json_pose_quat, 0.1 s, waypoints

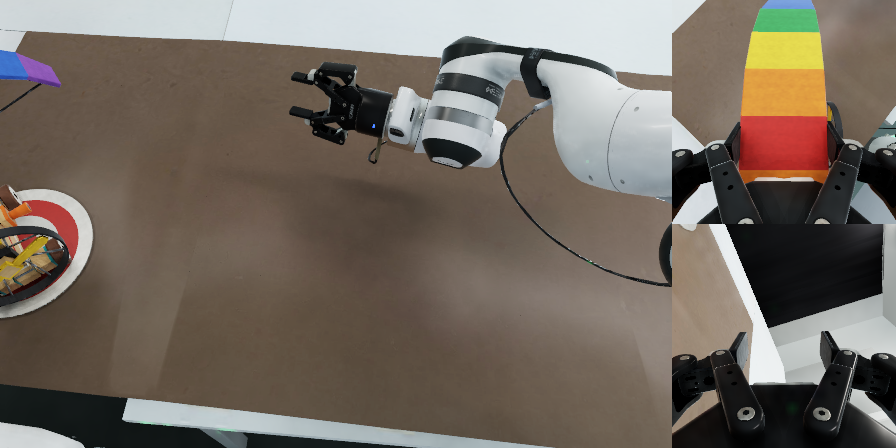R 615 145 186, 18 98 3, 29 -9 95, 64. L 381 632 382, 32 -39 -86, -75 -66 2, 75. Camera -7 8 859, 49 6 -87, 10 -99 -1
{"right": {"position": [0.615, 0.145, 0.186], "rotation": [0.042, -0.168, -0.675, -0.717], "gripper": 0.064}, "left": {"position": [0.381, 0.632, 0.382], "rotation": [0.118, 0.879, -0.397, 0.234], "gripper": 0.075}}

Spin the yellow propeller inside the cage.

{"right": {"position": [0.616, 0.144, 0.188], "rotation": [0.046, -0.168, -0.677, -0.715]}, "left": {"position": [0.381, 0.632, 0.381], "rotation": [0.118, 0.880, -0.397, 0.233], "gripper": 0.088}}
